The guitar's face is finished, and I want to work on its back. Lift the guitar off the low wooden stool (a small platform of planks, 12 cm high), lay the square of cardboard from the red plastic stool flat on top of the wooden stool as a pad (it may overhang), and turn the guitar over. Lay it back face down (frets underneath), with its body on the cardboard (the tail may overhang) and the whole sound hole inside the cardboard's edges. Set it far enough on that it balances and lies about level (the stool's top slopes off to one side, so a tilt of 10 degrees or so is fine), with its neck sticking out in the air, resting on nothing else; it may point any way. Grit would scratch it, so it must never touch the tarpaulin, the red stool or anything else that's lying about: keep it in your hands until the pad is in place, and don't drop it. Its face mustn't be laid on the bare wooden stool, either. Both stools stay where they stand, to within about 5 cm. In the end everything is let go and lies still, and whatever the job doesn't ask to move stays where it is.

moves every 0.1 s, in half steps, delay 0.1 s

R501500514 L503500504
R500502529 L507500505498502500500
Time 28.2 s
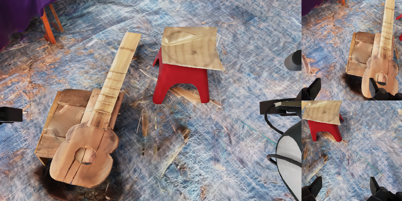C556 R578640340499587550600499504089e571596189 L418644332498588547600499506089e447594184

R500508569 L517502515494502501500
R499512606 L527502523490504500500
R499522657 L542506536486506501500
R499532698496500503500 L555510548482508500500
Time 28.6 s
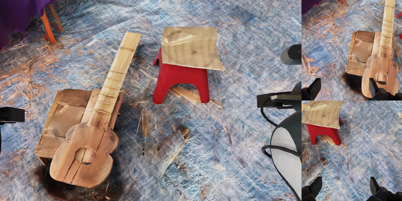C556 R577642348499585552600498505089e572589196 L419645333498589545600500505089e447592186

R498548727495502513500 L569522562477508498500
R498562743492504522500 L580532572473510499500
R500576743495504536460 L587548580469510498500
R501582738496504544460 L591558588467512498500
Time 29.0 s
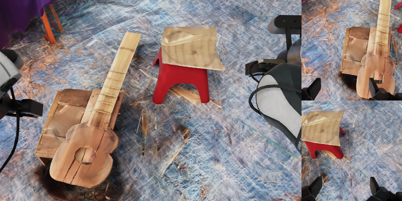C556 R575648375492585552600507504088e575572225 L427649339498593536600502500089e444584196

R504578695498504549460 L594570593465512499500
R508554643502504538461 L570552576475508499500
R506542613504504542470 L571558578475506497500
R497520578505500536479 L550534557483504497500
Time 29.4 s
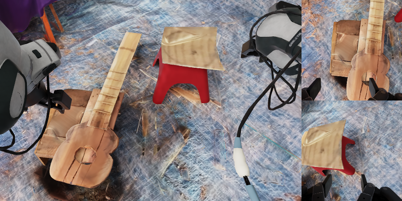C556 R575662400473582551595532500054e575567258 L438659348498598521600503493089e442572215

R490528553507500554488 L560544564481506498500
R487540537508502570500 L573556571479508498500
R487554519511504584500 L585570577475508499500
R496566509511508587500 L592584584471510500500
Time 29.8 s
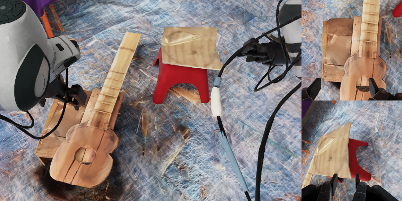C556 R571668405449569552580560498037e571570272 L445667355499599512599502489089e441568232

R499566504509508588500 L584588581471508500500
R498566500509508588500 L572588575472508502500
R495560497508508582500 L556578564476506503500
R493556497507508578500 L544568555480506504500
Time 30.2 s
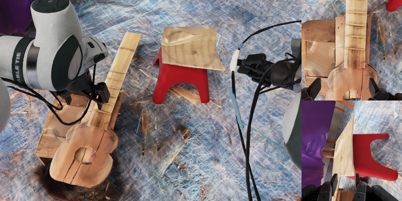C556 R570678404426536557542591498037e570576289 L457681364500600499599499484089e441567254

R491544498507506566500 L531550543487504505500
R490532500507506556500 L523538532491502506500
R495514505506504540500 L515520522495500505500
R498500509507504527500 L509510513
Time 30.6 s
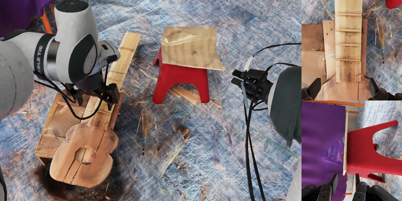C556 R568687401421509560510599497037e573587304 L462690369500600492598498481089e441570268

R500488512507502515500 L504500509
R503480514506502509500 L502494508
R505478513507500505500 L502492508
R505480513505500505500 L502492508
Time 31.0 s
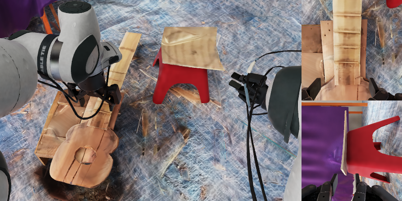C556 R568689401421503561502600498037e574590308 L462692370500600491598498481089e441571270

R504482511505500505500 L502492508
R504484509505502505500 L503492505
R504488507 L504496501
R503494505
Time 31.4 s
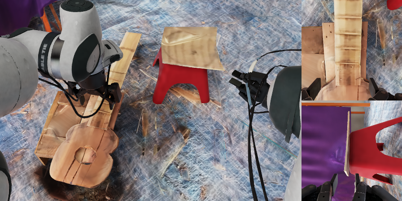C556 R568687402421501561501600500037e575590308 L462691371499600492598500482089e441571270

hold
hold
hold
hold
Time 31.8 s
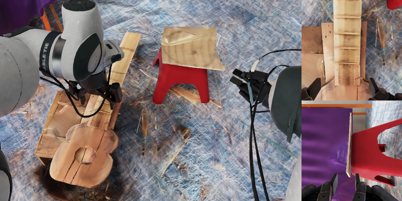C556 R568686402421499561500600500037e575591308 L463691371498600492598500482089e441571271

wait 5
R487500509 L500512498
R475500517 L500526498
R453500532 L499552496
R438502545 L501572494
R436508547 L501578496
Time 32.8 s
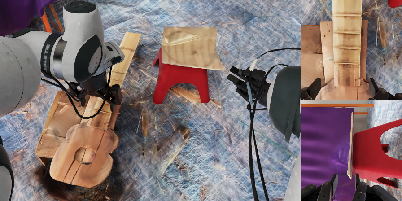C556 R565685405421497561498600502037e574591309 L462694370498600490598500482089e441571272

R442510544495500495500 L501574496
R460510533495500495500 L502556498
R478510523493502495500 L500538500
R493508516493502497500 L500520500
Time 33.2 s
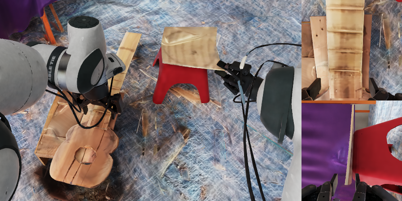C556 R556685410420497561499600503037e571591310 L463704369498599489598500482089e441573277

R500508510493502497500 L500510500
R502508508493502497500 L500504500
R501508506494502499500 L500504500
R501508506494502499500 L500504498
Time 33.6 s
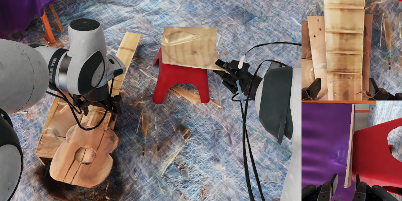C556 R555685411421498561499600503037e571591310 L463705370498599490598500482089e441574278

R501508506494502499500 L499504496
R501506504494502499463 L499502494502500500460
R498504502496500499463 L497498496502500500460
R496500501498500498466 L498494498500500500460
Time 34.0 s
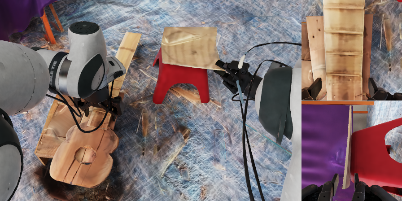C556 R556686412421499561500600501030e571592310 L463707370499600491598500482082e441574278

R498498500498500500475 L498492498500500500460
R500498498500500500485 L498494498500500500460
R502496498500500500491 L498494498500500500460
R502498498500500500492 L500494500500500500460
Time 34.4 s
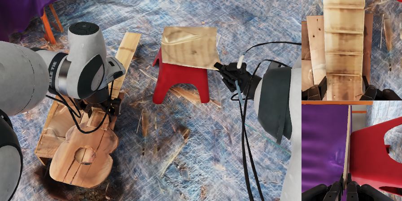C556 R555687412421500561500600500009e570592310 L463707369498600491598500482065e441574278

R502498498500500500492 L500494500500500500460
L500494500
L500496500
hold
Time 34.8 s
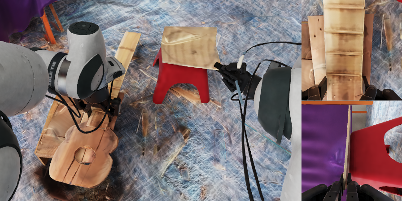C556 R555687412421500561500600500009e570592310 L462706369498600492598500482065e441573277

hold
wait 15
R500492498 L502490502
R500486498 L502482502
R500476498 L502458502
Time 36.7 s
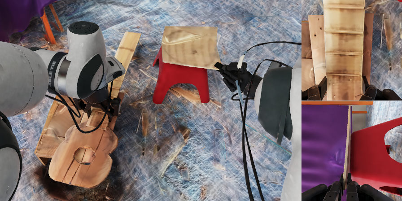C556 R555686412421500561500600500009e571591309 L462706369498600491598500482065e441573277

R499466496 L502436502
R497468486 L503404505
R495470476500496498492 L506378509
R487482458500488498492 L509358516501500494490
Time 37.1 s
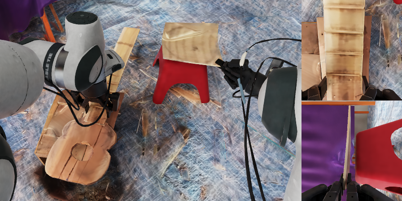C556 R555681412421499561499600501009e571589307 L462697369497600491598501482065e441572273

R479492447498482498492 L513346524500498490490
R460498431498474500492 L515344536498496478490
R441496420500468502492 L516346548496494468490
R414496409500460502492 L516356558495494454490
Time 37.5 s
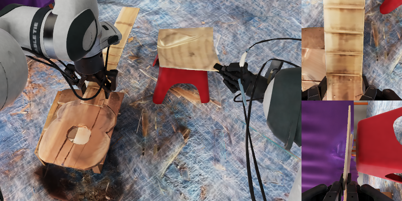C556 R552680404416501554501600499009e571586304 L464673371503600491599496484065e441569265

R395494405502454502492 L513366567493492444490
R371494404502450502492 L513388573492492430490
R354494403505448503492 L514408579492492420490
R346496404505448503492 L515442585493492412490
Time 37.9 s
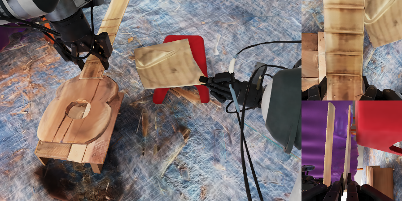C556 R537680390406502534500600496009e569585303 L467650377531594489594467489065e438569266

R346500402505448503492 L513470587492492408490
R350512412505450503492 L512494581492492408490
R353524419505452503492 L509506576492492408490
R365546435505456503492 L506510562492494408490
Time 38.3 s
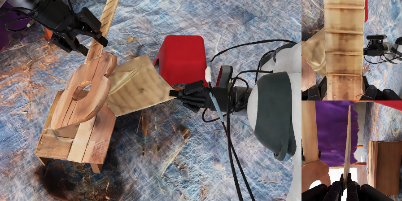C556 R514681376400501508501600496009e564585303 L469642384571570488570428494065e433573275

R376566451505462503492 L502508553494494407490
R399584475505468503492 L498506541495494415490
R416596490505474503492 L493506536495494424490
R444594503505482503492 L493504528495494436490
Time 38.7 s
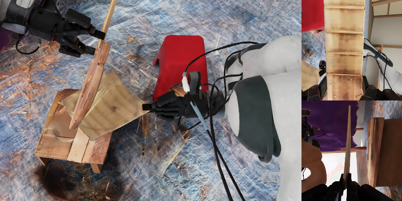C556 R495687367400500491500600495009e558589306 L471642388594531488531405498065e426579286

R461590510507488503492 L495504524495494446490
R478576515507492503492 L494502522496494460490
R487566515507496503492 L494504520496496470490
R491554514505498503492 L493504518498496480490
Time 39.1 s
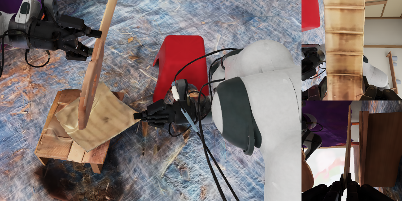C556 R490697366401500485501600496009e555596313 L471642389599507488507400499065e421584293

R493546514505498503492 L493504516497496486490
R493536514505498505492 L491504516498496490490
R493530514505498505492 L491504516496496493490
R492524512505498505492 L489506516496494493490
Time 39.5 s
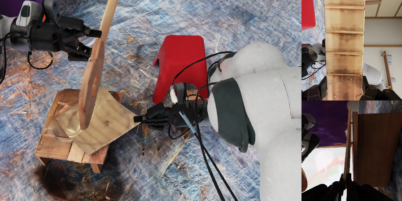C556 R489702366401501484502600495009e554600315 L471641389599503488503400499065e420585294

R492518512505500505492 L491508516497496495490
R494516509505500505492 L493508514
R494514509505500505492 L498506509
R494514509503500505492 L501502506
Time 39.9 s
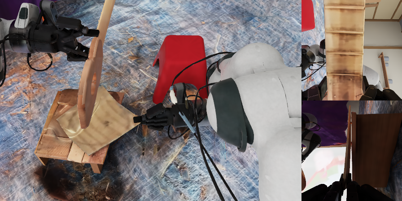C556 R489703367401501484502600496009e554601316 L470642391600500490500400500065e419587295

R495510507 L503498504
R497504505 L502498502
R499500504
hold
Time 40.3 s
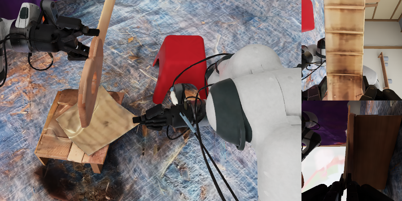C556 R488705367401500484500600498009e554603318 L470642392599499490499400500065e418587296

hold
hold
hold
hold
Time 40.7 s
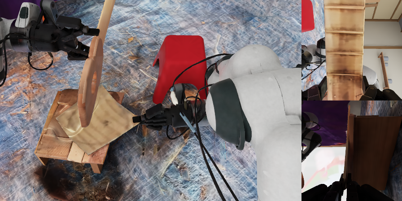C556 R488705368401499484499600498009e554604318 L470642392599499490499400500065e418587296

hold
R502498498500500500529
R504498497500500500529
R522498496500500500528
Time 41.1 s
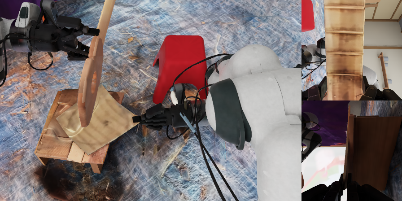C556 R488705368401499484499600498014e554604318 L470642392599499490499400500065e418587296

R542498496500500498519
R568498495500500498510
R587498489
R578484484500500498500
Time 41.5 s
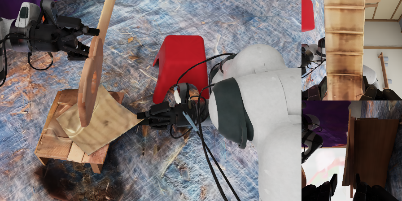C556 R493704369401499486499600498038e556604319 L470642392599499490499400500065e418587296

R560468482
R534434485502504498500
R515402491504506497500
R498360511503510495540
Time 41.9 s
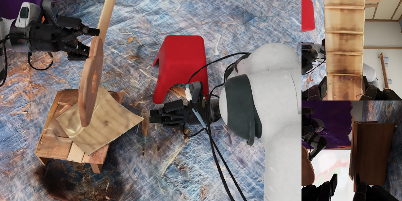C556 R502701371401497489498600498038e560601317 L470642392600500490500400500065e419587296

R488328533503516493540
R463312560502520491540
R440310575502524489540
R414316582500522492531
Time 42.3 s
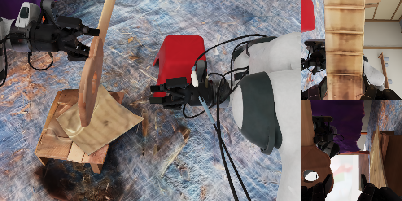C556 R500678379400497495497600501063e561590307 L470642392600500490500400500065e419587296

R398326584498522492522
R400354579498518492513
R405378578496516493505
R429418563497512495500
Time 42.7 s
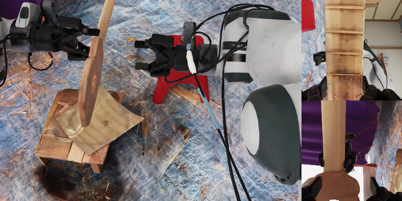C556 R485651393400499505499600503089e559580295 L470642392600500490500400500065e419587296

R451448549497510495500
R476478531497508496500
R491496518497506496500
R498502511497504496500
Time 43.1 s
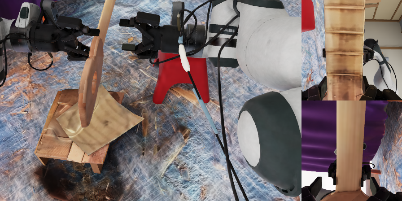C556 R478641399400499508499600503089e558579293 L470642392600500490500400500065e419587295

R498506509497504496500
R498506509497504496500
R498506509497504496500
R497504505
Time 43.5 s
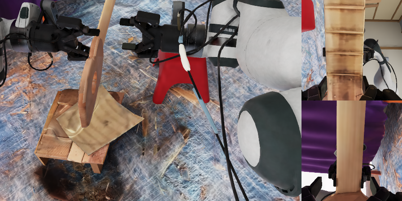C556 R478642400400499509500600502089e557579293 L470642391600500490500400500065e419587295

R496502503
R496498501
R498498498
R498496498
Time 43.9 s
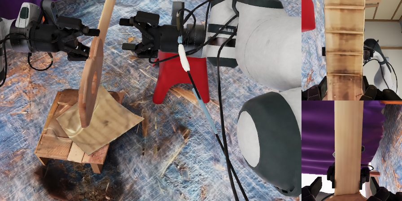C556 R478642400401500510501600501089e557579293 L470642391600500490500400500065e419587295

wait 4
R488500500498498500500
R476500501
R452502504498496500500
R434504505
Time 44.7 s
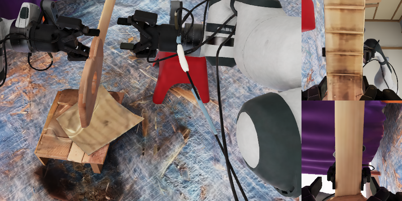C556 R476642400400500510500600501089e557579293 L470642391600500490500400500065e419587295

R433508509
R437512513
R456514513
R472514514
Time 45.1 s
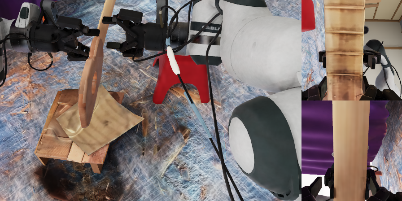C556 R466641399400501509501600501089e554579293 L470642391600500490500400500065e419587295

R487514515
R495512513
R498512513
R498512511
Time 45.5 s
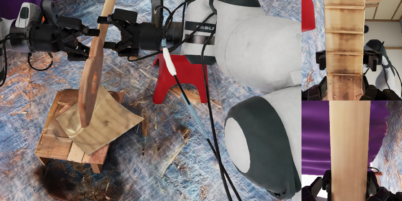C556 R463641400400501509501600501089e553580294 L470642391600500490500400500065e419587295

R498512511
R500512510
R500510508498498500460
R499506506498498500460
R501502504498498502460
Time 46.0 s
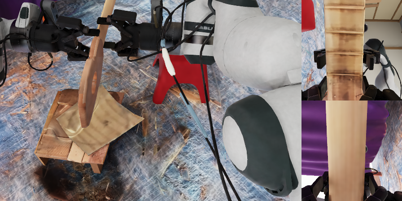C556 R463642401400501509501600500082e553581295 L470642391600500490500400500065e419587295

R502498500500498502460
R504496497500498502460
R503498495500500500460 L502496498
R503498495500500500460 L502496498
